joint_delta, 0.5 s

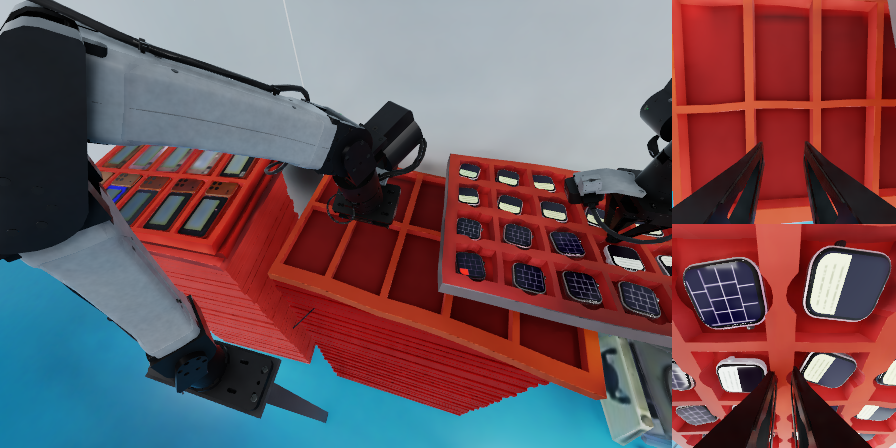R joints 2 116 86 -65 -4 -87, 354 -286 43, -10 7 -99, 99 -1 -11, 18. L joints -38 100 62 -33 -12 -29, 317 109 54, 38 -3 -92, -11 -99 -1, 43. Camera -19 30 465, 57 27 -77, 27 -95 -14

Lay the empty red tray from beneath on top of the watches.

R482462522473491458482 L459604546559479459499
